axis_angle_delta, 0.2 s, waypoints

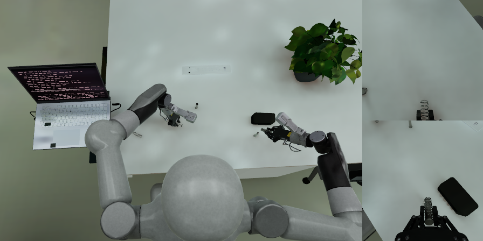R 366 -404 142, 43 49 -76, 76 -65 1, 16. L 461 42 42, -17 -29 -94, -87 49 0, 16. Camera 51 46 1277, 32 -2 -95, -4 -100 1

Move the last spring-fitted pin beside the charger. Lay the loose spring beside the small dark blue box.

right position: -1.6 -3.3 -1.8; rotation: 0.76 -0.60 -0.25 4.1; gripper: 0.0
left position: 0.0 0.0 0.0; gripper: 0.0
